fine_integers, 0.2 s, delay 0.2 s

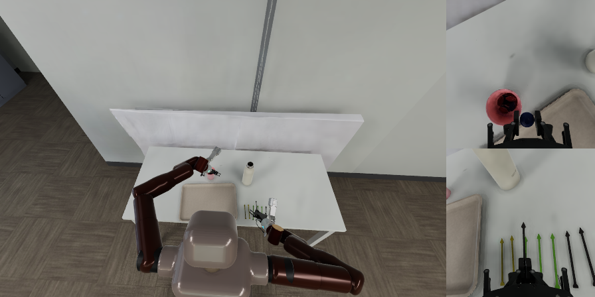R 354 -224 57, 71 23 -66, 0 -94 -33, 3. L 581 65 123, 40 -22 -89, -47 -88 0, 25. Camera -118 -35 1232, 63 4 -77, 7 -100 1
35437,-22357,5676,-26084,1829,-10931,296,58143,6538,12300,28552,-7151,6898,2468

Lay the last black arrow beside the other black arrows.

35202,-27674,5398,-26414,1608,-10717,0,59746,7358,12394,28414,-7266,7140,929
